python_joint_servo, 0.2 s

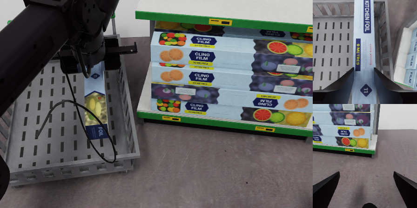R joints -3 5 0 -9 -2 0, 240 -314 111, 97 -4 -26, -4 -100 -1, 92. L joints -27 136 142 -66 -17 -25, 529 99 160, 54 5 -84, 7 -100 -1, 32. Camera -48 18 617, 71 -6 -70, -8 -100 0
right.servo_j([-0.058, 0.092, 0.006, -0.155, -0.027, 0.004])
right.gripper.move(0.092)
left.servo_j([-0.466, 2.379, 2.472, -1.143, -0.303, -0.444])
left.gripper.move(0.032)

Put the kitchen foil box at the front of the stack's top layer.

left.servo_j([-0.477, 2.288, 2.319, -1.060, -0.325, -0.416])
left.gripper.move(0.000)
